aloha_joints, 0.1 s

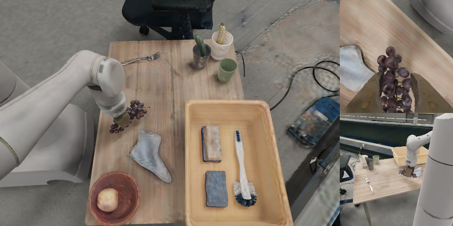R joints -30 44 77 110 -50 68 -149, 384 -75 74, -1 0 -100, -60 80 0, 61. Camera 543 -423 774, 2 46 -89, 100 -6 -1
[-0.529, 0.768, 1.342, 1.918, -0.865, 1.183, -2.598, 0.41]

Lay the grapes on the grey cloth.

[-0.530, 0.765, 1.345, 1.917, -0.862, 1.185, -2.598, 0.14]
